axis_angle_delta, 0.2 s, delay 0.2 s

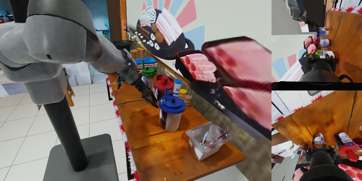R 539 -255 146, 58 -20 -79, 34 94 1, 49. L 528 174 139, 63 -77 1, 1 -1 -100, 58. Camera 266 -771 590, 25 81 -53, 96 -29 -1

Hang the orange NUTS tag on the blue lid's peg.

right position: 0.0 0.1 -0.3; rotation: -0.24 0.97 0.10 0.3; gripper: 1.2
left gripper: 5.8
